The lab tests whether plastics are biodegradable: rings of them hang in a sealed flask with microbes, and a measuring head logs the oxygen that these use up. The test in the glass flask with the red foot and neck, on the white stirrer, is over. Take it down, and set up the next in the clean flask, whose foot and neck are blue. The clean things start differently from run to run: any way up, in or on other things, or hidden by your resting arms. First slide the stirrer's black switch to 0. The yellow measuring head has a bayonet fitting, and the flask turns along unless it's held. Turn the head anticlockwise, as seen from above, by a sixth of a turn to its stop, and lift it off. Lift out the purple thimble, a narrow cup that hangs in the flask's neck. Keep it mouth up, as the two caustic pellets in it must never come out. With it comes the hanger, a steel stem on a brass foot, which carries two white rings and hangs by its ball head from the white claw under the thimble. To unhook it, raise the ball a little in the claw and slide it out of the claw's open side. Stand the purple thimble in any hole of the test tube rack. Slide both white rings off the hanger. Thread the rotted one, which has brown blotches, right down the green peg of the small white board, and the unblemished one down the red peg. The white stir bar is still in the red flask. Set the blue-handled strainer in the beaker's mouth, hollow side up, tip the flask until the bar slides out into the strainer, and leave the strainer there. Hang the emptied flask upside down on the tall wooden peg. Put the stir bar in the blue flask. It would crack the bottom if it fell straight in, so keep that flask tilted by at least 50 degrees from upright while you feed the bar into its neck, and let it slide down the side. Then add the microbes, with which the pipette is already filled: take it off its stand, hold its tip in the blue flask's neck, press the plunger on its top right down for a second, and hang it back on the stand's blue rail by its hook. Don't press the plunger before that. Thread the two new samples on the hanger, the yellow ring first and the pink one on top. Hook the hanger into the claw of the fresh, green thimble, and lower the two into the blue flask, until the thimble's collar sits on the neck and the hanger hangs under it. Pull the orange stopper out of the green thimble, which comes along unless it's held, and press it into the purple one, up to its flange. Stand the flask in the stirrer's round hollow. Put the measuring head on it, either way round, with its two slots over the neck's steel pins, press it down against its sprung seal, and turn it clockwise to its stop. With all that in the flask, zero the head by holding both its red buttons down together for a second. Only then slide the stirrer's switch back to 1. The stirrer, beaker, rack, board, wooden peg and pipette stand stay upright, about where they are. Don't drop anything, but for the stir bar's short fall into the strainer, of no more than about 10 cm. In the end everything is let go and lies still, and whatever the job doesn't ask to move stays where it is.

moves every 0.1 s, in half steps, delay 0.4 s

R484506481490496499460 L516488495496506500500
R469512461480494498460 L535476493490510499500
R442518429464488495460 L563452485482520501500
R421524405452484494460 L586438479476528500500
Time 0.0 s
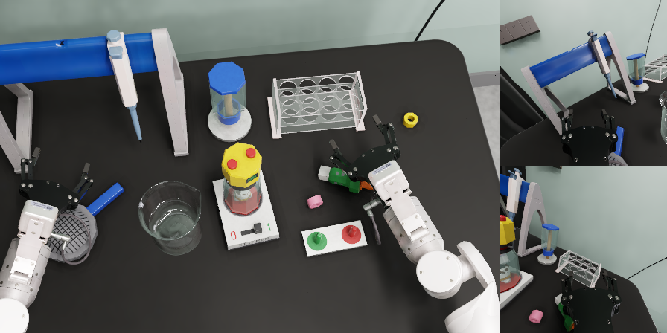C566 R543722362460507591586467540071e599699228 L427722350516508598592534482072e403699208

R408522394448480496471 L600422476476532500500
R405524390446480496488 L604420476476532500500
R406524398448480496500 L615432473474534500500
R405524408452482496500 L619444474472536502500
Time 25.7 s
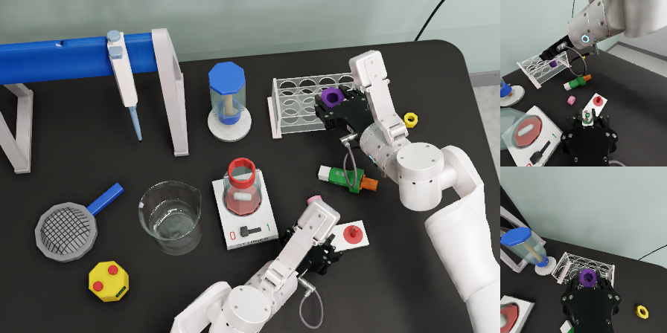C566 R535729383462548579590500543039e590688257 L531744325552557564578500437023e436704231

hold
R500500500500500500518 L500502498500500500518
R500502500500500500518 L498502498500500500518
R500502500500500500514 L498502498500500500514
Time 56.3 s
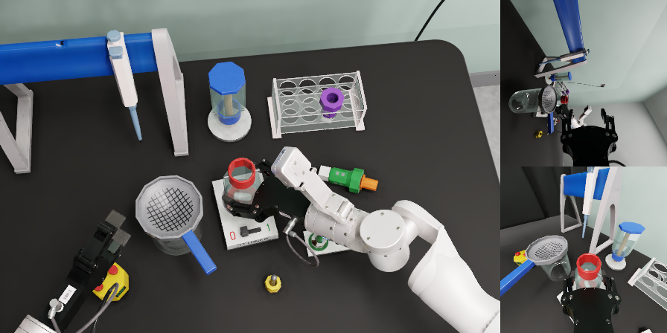C566 R495730342421537549552500585058e601682254 L460685311549505587510401500070e372655202

R500486498
R500470498
R506440497498502506490
R508414497497506512490
R527402484488516529490
R541402467476522544490 L498500500
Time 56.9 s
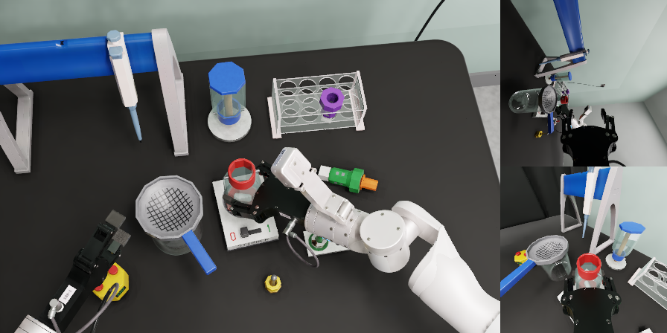C566 R496729341421538548552500585058e602681253 L460685311549505587510401500070e372655202

R551412460472526550490
R551412460474528550490 Le503510492
R541418461474526550490 Le503512490
R533426465472526548490
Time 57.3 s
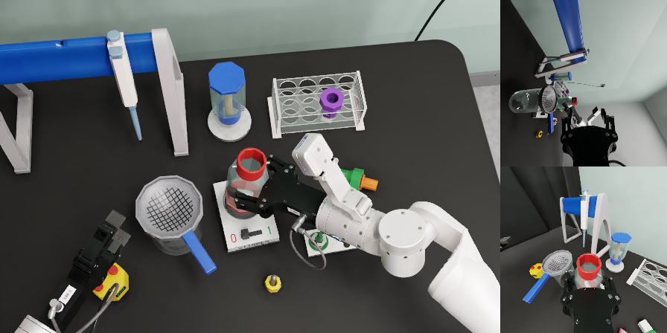C566 R500712338420528553559521578058e609678247 L460685311549505587510401500070e372655202

R516438473472526550490
R502446478472526550490e497524466
R483462485472526550490e476550476
R473466492472526552490
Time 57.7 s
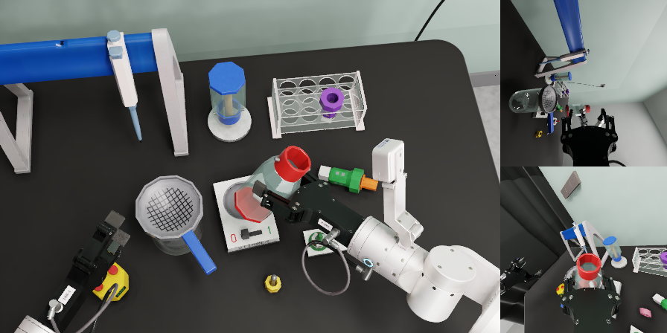C566 R509696331425512564558558557058e617677235 L460685310549505587510400500070e373656201

R458480499472524552490 L520506500500496496500
R447484506472526552490 L542508497499494492500
R441490507472524552490 L576514502499496486500e540606521
R439492505472524552490 L595514514499494482500e566634531
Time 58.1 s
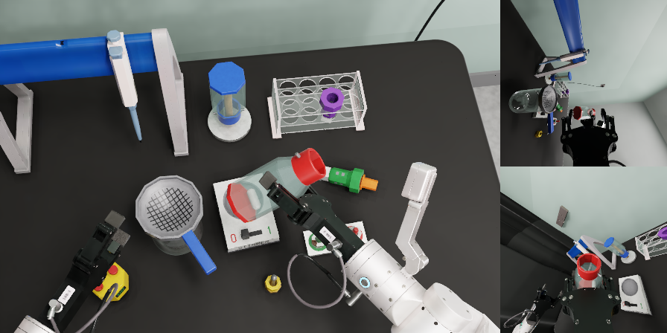C566 R508688328437502577541586531058e613684230 L460685311549505587510401500070e374659202

R455496506479518538490 L570512532497494484500
R464496503486512527490 L543504542498498494500
R486496503493506513490 L514498529
R492494499 L503496510e508512501
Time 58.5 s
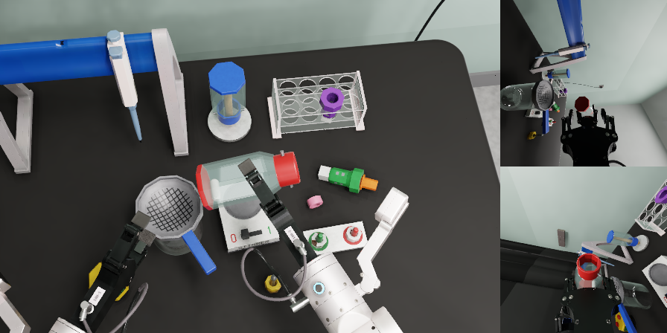C566 R498687330453499588511599507058e599698230 L473687312545501589503400499070e378670206

R500494500
R502492502
R502492502
R502492502
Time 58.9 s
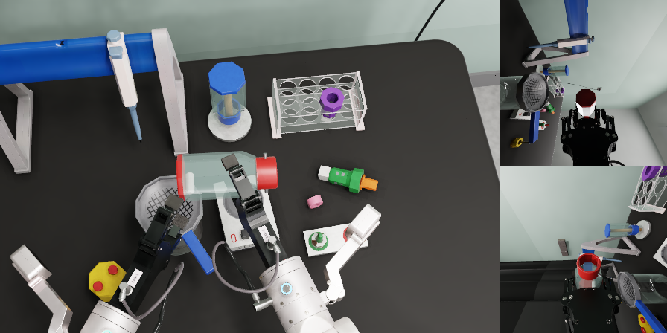C566 R493687330457500590500600500058e589704230 L478687317544500590501400500070e385681211

R502494500
R500494500
hold
hold
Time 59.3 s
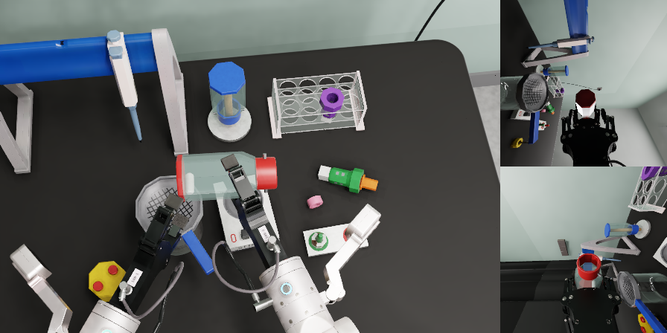C566 R494687330457500590500600500058e589704230 L478687317544500590500400500070e385682210

hold
hold
L511500517500502498500
L521500536
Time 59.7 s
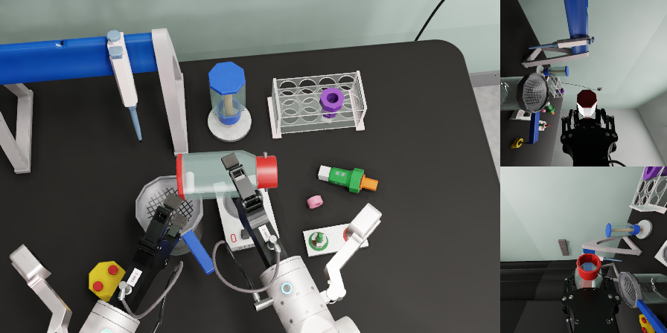C566 R494686330457500590500600500058e589704230 L478687317544500590500400500070e386683211

L526496552
L529494557
L524496544e538532525
L517496532e531528513
L507498517
L502500504
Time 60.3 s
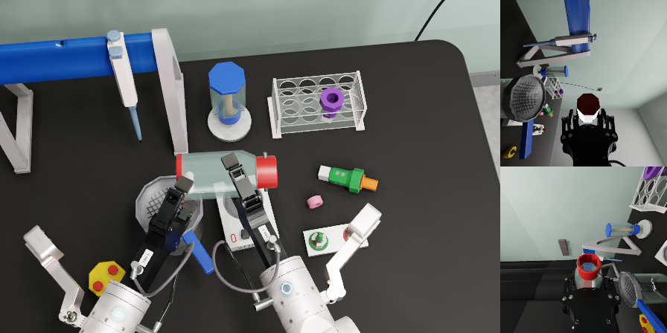C566 R494686330457500590499600500058e589704230 L483688326545500589500400501070e391687216

hold
hold
L500498500500500500475
L500498500500500500475
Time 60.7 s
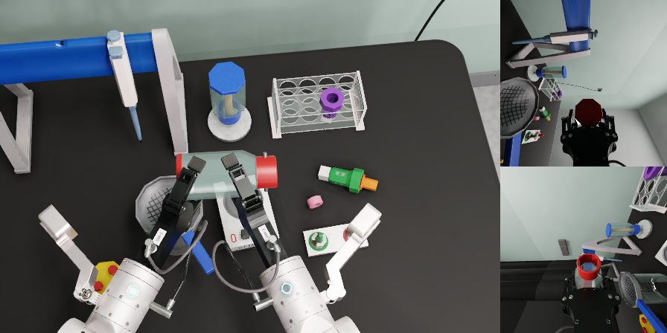C566 R494686330457499590500600500058e589704230 L485687330545500589500400500070e395690219

L498498500500500500483
L500500500500500500488
L500500500500500500488
L500500500500500500488
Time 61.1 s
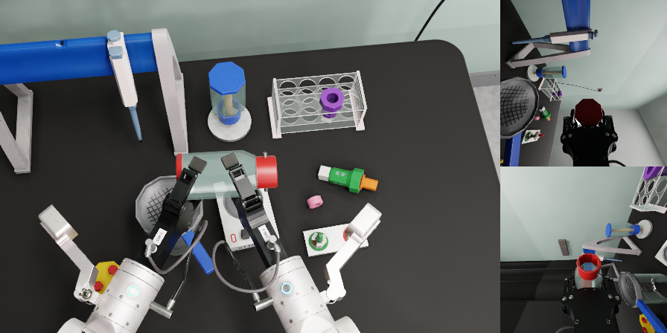C566 R494687330457500590500600500058e589704230 L485687330545500589500400500058e395690219

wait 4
R500500500500500500514
R500500500500500500514
R500502500500500500511
R502506502
R502508502
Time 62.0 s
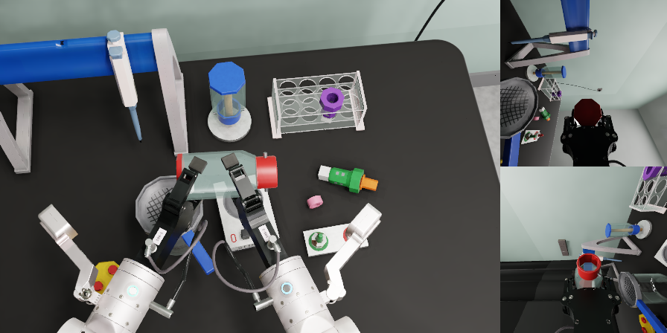C566 R494686330457499590499600500060e589704230 L485687330545500589499400500058e395690219

R502506500
R500506500
R510504481
R519502459 L498500500
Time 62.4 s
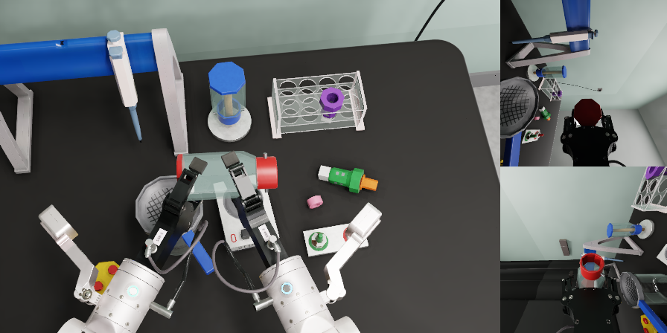C566 R494686330457499590499600501071e589704230 L485687330545500589499400500058e395690219

R530506448505496490500
R537512445510492481500
R525524494519484465500 L480510502500502500490
R508530545526476452500 L460520503500504500490
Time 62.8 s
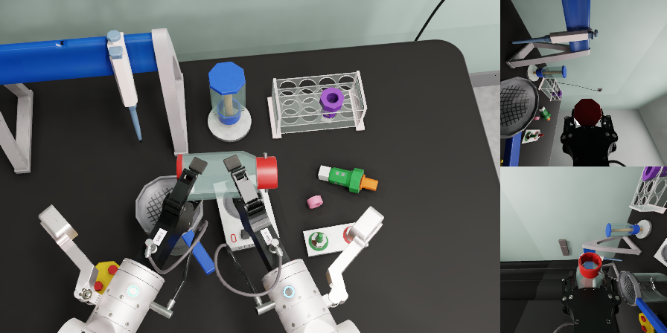C566 R496686327457499590499600501071e592703228 L485687330545500589500400500058e395690219

R512530577530476446500 L419542505500504502490e472486450
R513524581532478446500 L397552506500506502490e467480441
R512528579530478446500 L377566510498504502490
R508530577528476446500 L373566510498506502490
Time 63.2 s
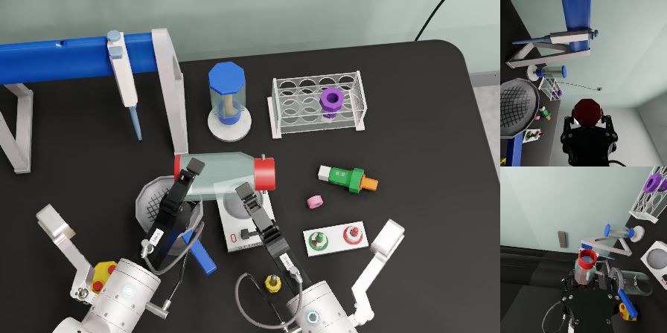C566 R499691324446500584521597514071e602696227 L481689330547500588499400500058e393688216

R510528579530476446500 L375566508498506502490
R510528579530476446500 L379562508498506502490e492494475
R508528579528476448500 L405548508e506508480
R506526579528476448500 L429534508498500500490
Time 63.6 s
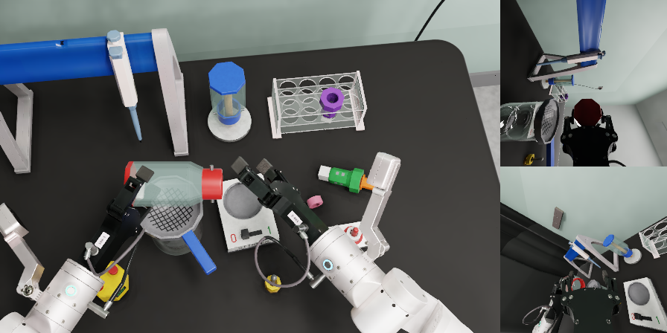C566 R501697339433506574550577540071e606688239 L461700331552499585499400500058e387684208

R506526579530476448500 L470516502
R506528579530476448500e458470567 L490506501
R502530578528478450500 L500496502e511516493
R500528578526478452500 Le513518491
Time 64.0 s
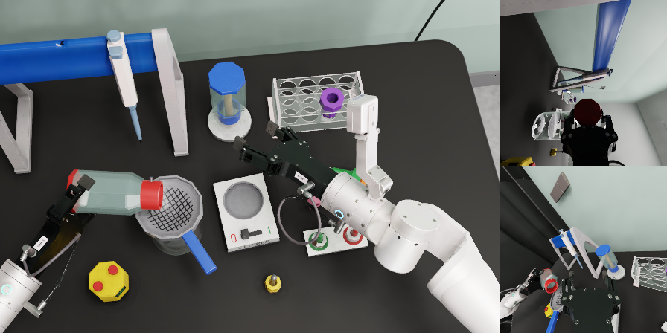C566 R502704354425519563564543564071e603681252 L442709332556501583500400501058e385682204

R481522559514486471500
R468516544505496490500
R472512518
R490506505
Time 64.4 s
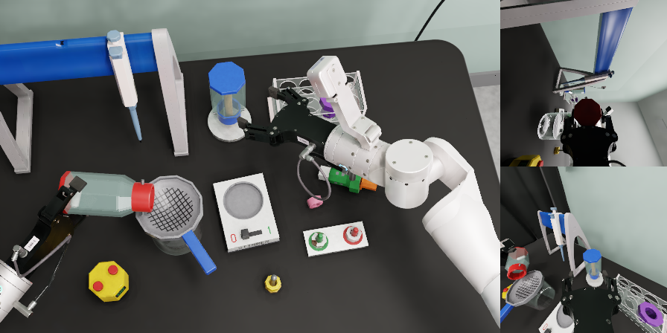C566 R503711369424535555560505580071e594676264 L440710332556501583501400500058e385683204

hold
hold
hold
hold
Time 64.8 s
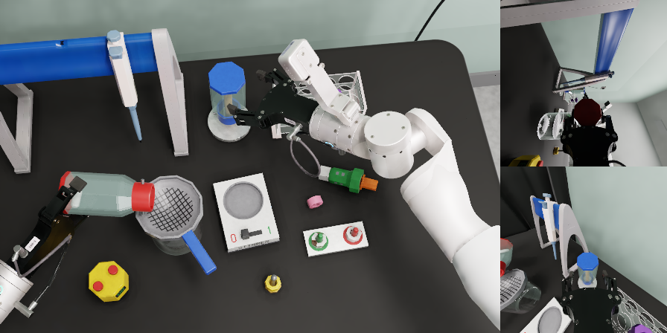C566 R499713375425537555559501581071e587673270 L440710332556501583500400501058e386684203

hold
hold
hold
R487506509 L500496500501502508490
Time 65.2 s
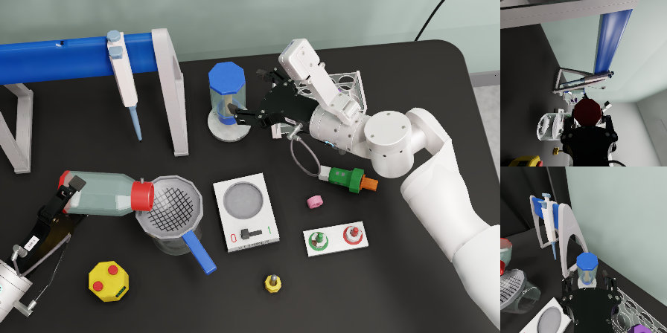C566 R498713375425537554559500581071e585673271 L440710332556501583500400501058e386684203

R476512518 L502492500501502516490
R462518525 L500482500502502522490
R457520531 L502478500504502524490
R466516525 L502476502504502526490e490486497
R476512518 L504476502502502526490e492488497
R491506511 L504474500502502524490
R496502504 L506476498504502524490
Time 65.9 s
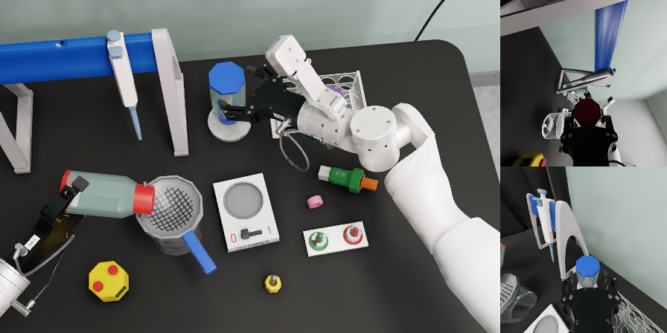C566 R492716380425537554559500581071e578673273 L441709332556509582515401500058e384681203

L506472500504500526490
L508472501504500526490
L512472499504500524490
L512478499504500524490
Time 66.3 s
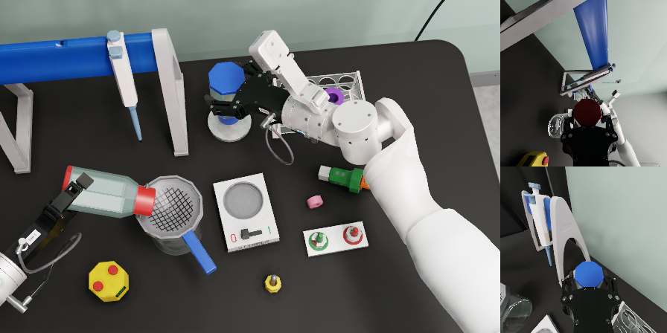C566 R489718382425537554559500581071e571673275 L442705332555518582533406499058e382678203

L514480499502502526490
L514480499502502526490
L516476499504502526490
L518478499504500526490
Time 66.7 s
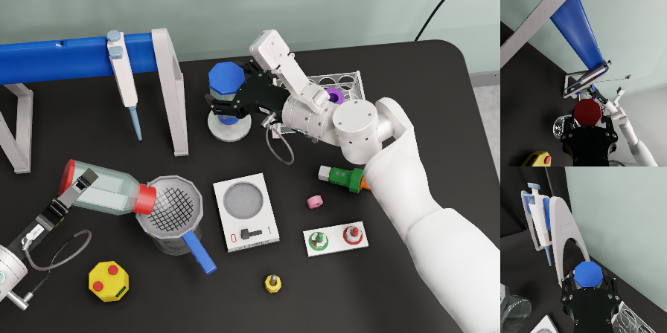C566 R489718382425537554559500581071e571673275 L443701332550527582550413498058e380675204

L524474498504500530490
L530470498503502534490
L538464497505504537490
L538464499507502537490
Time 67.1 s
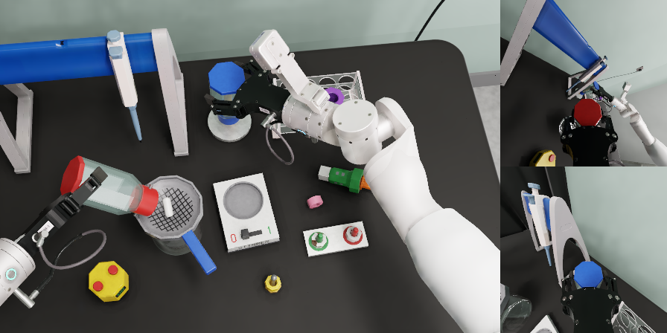C566 R489718382425537554559500581071e571673275 L445698332544535583566425497058e380674207

L546476498505502537490
L550488496505502539490
L554496496505504539490
L556500497503504536490
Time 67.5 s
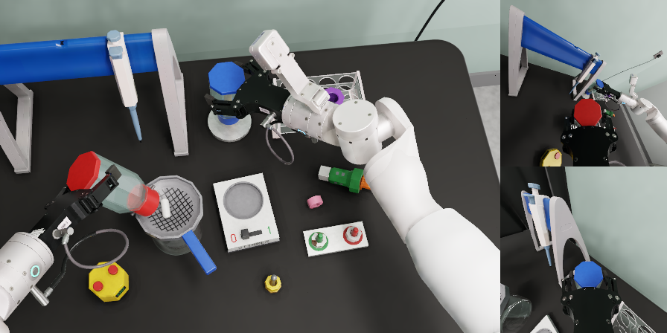C566 R489718382425537554559500581071e571673275 L451694332533544583584446496058e382675213

L540466497502502522490
L524428498503502508490
L506418502
L502428504
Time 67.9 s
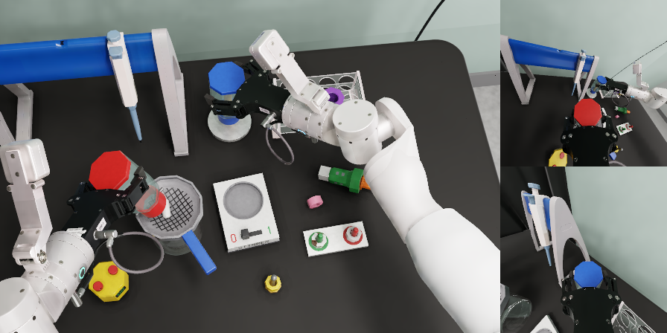C566 R489718382425537554559500581071e571673275 L459694331519550584596472495058e387678223

L502460502
L500480504
hold
hold
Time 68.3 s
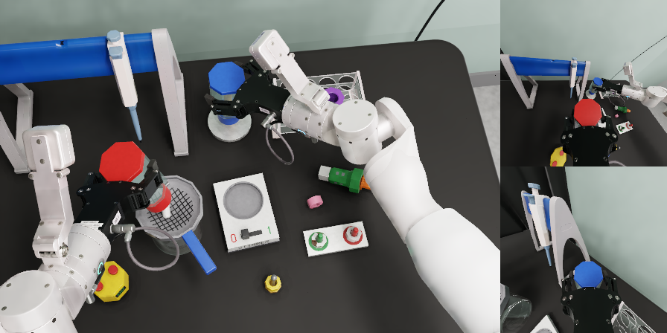C566 R489718382425537554559500581071e571673275 L462682330518551584597476494058e390678230

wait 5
R500500500500500500474
R500500500500500500474
R500500500500500500483
R500500500500500500488
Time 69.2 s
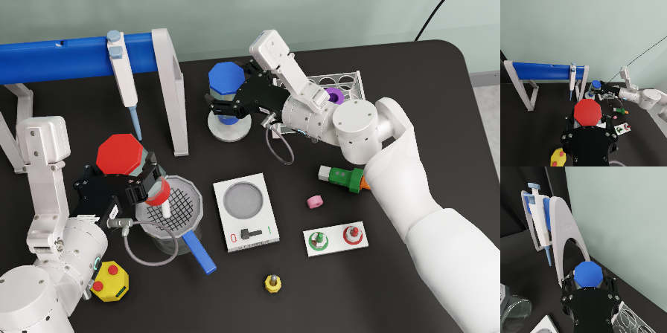C566 R489718382425537554559500581071e571673275 L462680331518550585597476494058e390677232

R500500500500500500488
R500500500500500500488
R500490500
R500480500
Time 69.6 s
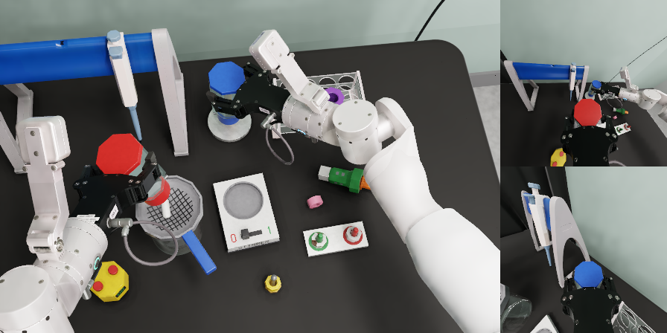C566 R489718382425537554559500581058e572673275 L462680331518550585597476494058e390677232

R502450502
R502424502
R500396504
R500386504
R500380504 Le494488503
R500380504 Le494486503
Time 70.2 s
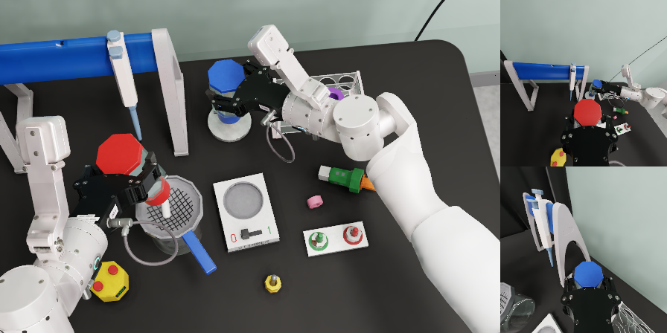C566 R489711382425539554559501581058e575670276 L462680331518550585597476494058e390677232

R509394487497504514490
R518408473490506527490
R536464451478506542490
R543504435472508554490
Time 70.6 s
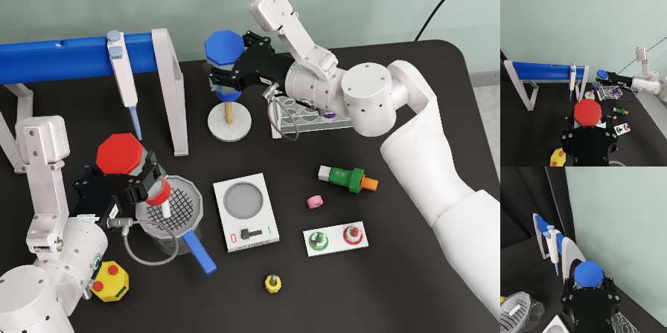C566 R489690382425539554558501581058e581666276 L462679331518550585597476494058e390676232

R552534430465510555490e555590420
R548532428465510555490e545584413
R548526428467510560490 L512498519500502504490e508488525
R550528428467510558490 L525498540500504506490e520488544
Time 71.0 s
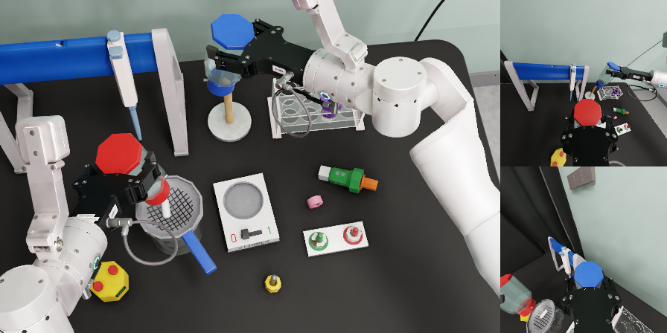C566 R494680373419523553558529576058e590670269 L462680331518550585597476494058e389676232

R550532428467508558490 L546494576501506510490
R548530428467508558490 L562492601503508512490
R548532428465510555490 L571492614503510514490
R548528426465510555490 L573490616503510514490
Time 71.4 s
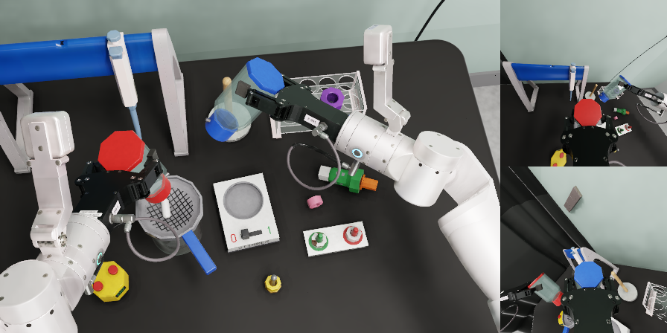C566 R503685358417502556542567561058e599685252 L464680335518551584597478493058e393674237

R546528426467508558490 L571490616503510514490
R546530426467508558490 L571490618503510516490
R546532428467510556490 L565496612501508516490
R546528426467510558490 L565498608501506514490
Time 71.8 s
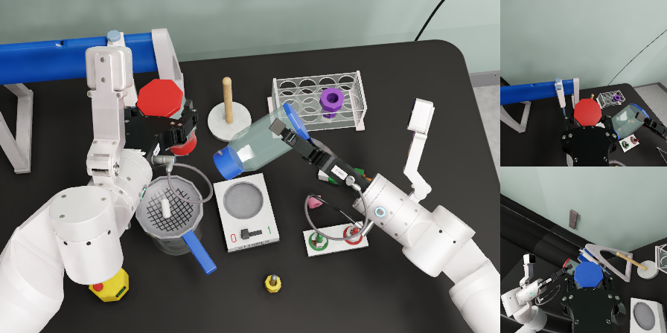C566 R513690344424482563512591540058e604693234 L476679357518551584598488486058e406670253

R546528428467508558490 L539520565501504510490
R544528429468508554490e480512400 L516540523
R532520446477506540490e473512414 L500536504
R525512462483506531490 L504516498
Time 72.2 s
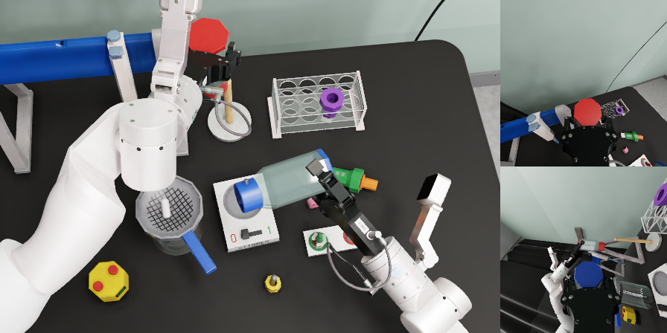C566 R522695330439469573474595518058e604696216 L490679380519552583598498479058e421663265

R518502481493504515490 L504500498
R505498492 L504500498
R502494500
R502492500
